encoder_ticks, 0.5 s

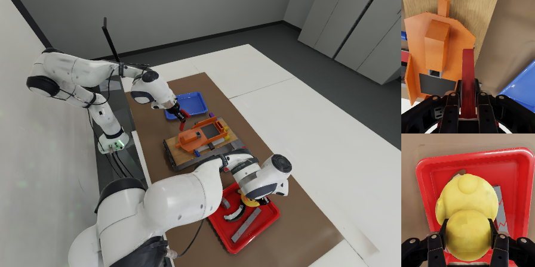R joints 7 8 -9 -113 3 121 -4, 581 -406 136, -1 3 -100, 2 -100 -3, 57. L joints 3 -27 -44 -132 -8 130 133, 427 105 237, 34 0 -94, -24 97 -9, 20. Camera 245 -528 951, 26 55 -79, 90 -43 0
2127,2133,1950,758,2087,3420,2005,57,2084,1745,1552,545,1959,3527,3560,20

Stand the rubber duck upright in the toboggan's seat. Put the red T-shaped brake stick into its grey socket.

2135,2108,1950,727,2058,3441,2035,16,2185,1750,1403,571,2173,3698,3475,0
